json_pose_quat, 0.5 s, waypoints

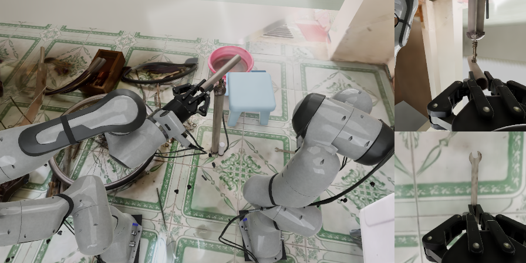R 321 -543 40, 4 22 -98, 97 -23 -1, 12. L 316 -81 560, 72 -70 0, 70 72 1, 27. Camera -192 -46 1131, 52 0 -86, -4 -100 -2
{"right": {"position": [0.321, -0.543, 0.040], "rotation": [0.074, -0.779, -0.618, -0.082], "gripper": 0.012}, "left": {"position": [0.316, -0.081, 0.560], "rotation": [0.656, 0.268, 0.654, -0.263], "gripper": 0.027}}

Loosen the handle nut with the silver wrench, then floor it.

{"right": {"position": [0.329, -0.551, 0.032], "rotation": [0.065, -0.763, -0.638, -0.077], "gripper": 0.000}, "left": {"position": [0.323, -0.080, 0.562], "rotation": [0.653, 0.265, 0.657, -0.268], "gripper": 0.000}}
